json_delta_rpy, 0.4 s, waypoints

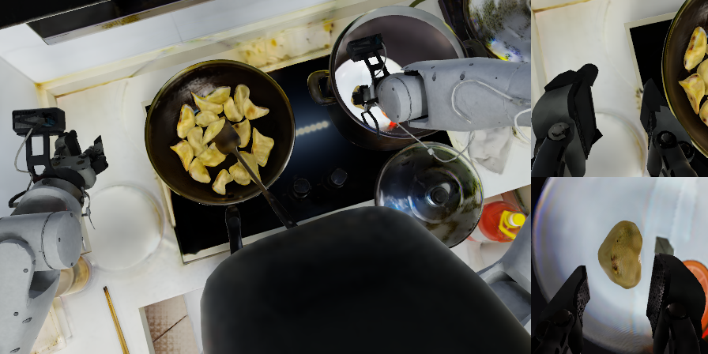R 463 -313 117, 42 1 -91, 0 -100 -1, 44. L 465 268 293, 73 -16 -67, -21 -98 0, 29. Camera 185 17 995, 18 -5 -98, -30 -96 0

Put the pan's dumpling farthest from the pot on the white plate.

{"right": {"position": {"x": 0.2, "y": 7.6, "z": 118.6}, "rotation": {"roll": 0.1, "pitch": 2.5, "yaw": -0.1}}, "left": {"position": {"x": -0.2, "y": -0.3, "z": 0.1}, "grip": 0.25}}
